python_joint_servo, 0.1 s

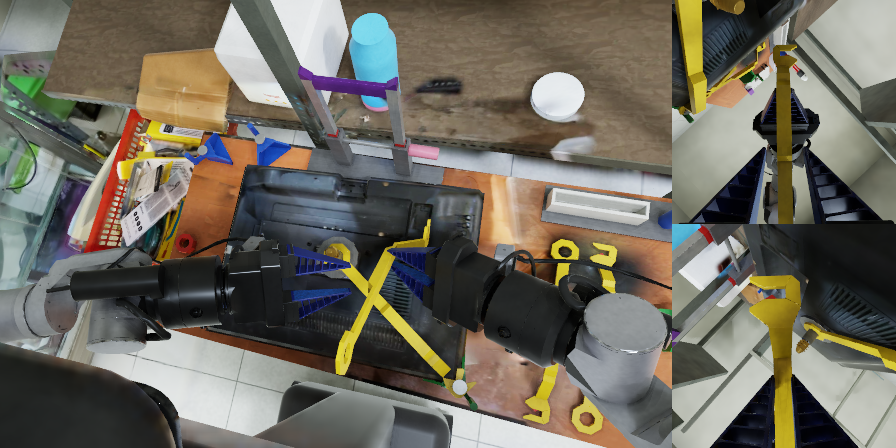R joints -11 -79 44 -118 -157 23 -70, 285 -110 220, 35 82 -44, -75 -3 -66, 18. L joints -19 60 -55 -134 48 10 -35, 240 -52 269, 30 -90 -30, 75 3 66, 39. Camera 179 -173 854, 22 23 -95, 18 -96 -20
right.servo_j([-0.189, -1.385, 0.761, -2.066, -2.741, 0.397, -1.214])
right.gripper.move(0.018)
left.servo_j([-0.329, 1.045, -0.960, -2.342, 0.832, 0.183, -0.619])
left.gripper.move(0.039)

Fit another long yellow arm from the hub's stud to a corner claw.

right.gripper.move(0.000)
left.servo_j([-0.350, 0.984, -0.966, -2.303, 0.827, 0.210, -0.617])
left.gripper.move(0.043)
